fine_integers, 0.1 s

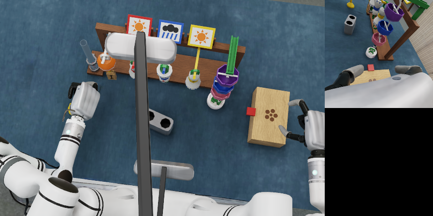R 308 -325 237, 44 70 -57, 89 -25 38, 60, tips -4 83 137, -15 134 153, -14 79 81, -30 80 71, -46 83 61. L 345 306 100, 35 34 -87, 88 -44 18, 74, tips 4 74 139, 18 141 150, 18 80 81, 34 81 71, 54 79 71. Camera -4 -1 1354, 26 3 -97, 11 -99 0
30838,-32464,23737,-18955,-17528,-13091,5983,-355,8329,13693,-1454,13394,15335,-1394,7923,8088,-3040,7980,7074,-4590,8304,6116,34538,30551,10017,-24742,-16039,-7618,7355,350,7438,13907,1769,14141,15022,1792,7976,8149,3352,8080,7058,5437,7913,7076

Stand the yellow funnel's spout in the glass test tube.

30846,-32460,23740,-18959,-17536,-13095,5774,-358,8306,13712,-1450,13423,15336,-1393,7925,8085,-3039,7980,7074,-4590,8304,6115,32944,30457,8524,-23716,-14849,-9001,8038,344,7474,13885,1777,14095,15024,1792,7976,8149,3352,8080,7058,5437,7912,7075
